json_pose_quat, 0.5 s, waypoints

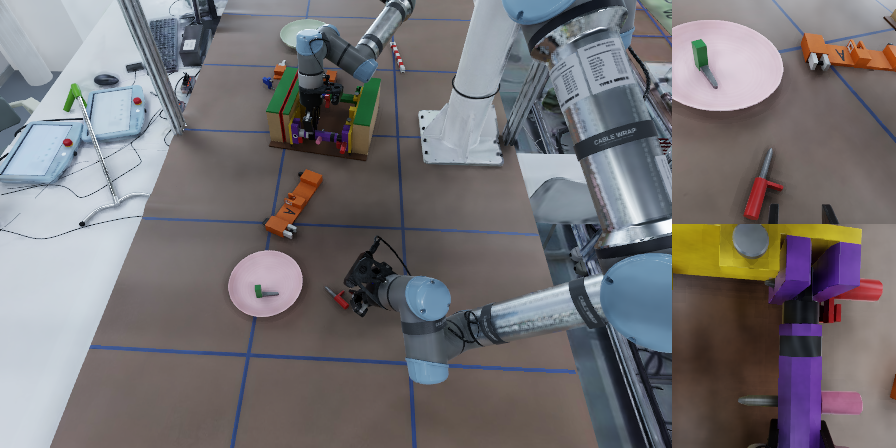R 500 62 64, -2 21 -98, 18 96 20, 31. L 344 640 96, 39 -46 -79, -50 -83 24, 36. Camera 377 1112 1026, 3 -58 -82, -100 -4 0
{"right": {"position": [0.500, 0.062, 0.064], "rotation": [0.019, -0.087, -0.991, -0.104], "gripper": 0.031}, "left": {"position": [0.344, 0.640, 0.096], "rotation": [0.190, 0.921, -0.219, 0.259], "gripper": 0.036}}

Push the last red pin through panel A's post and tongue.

{"right": {"rotation": [0.018, -0.087, -0.991, -0.104], "gripper": 0.000}, "left": {"position": [0.345, 0.688, 0.067], "rotation": [0.141, 0.859, -0.364, 0.332]}}
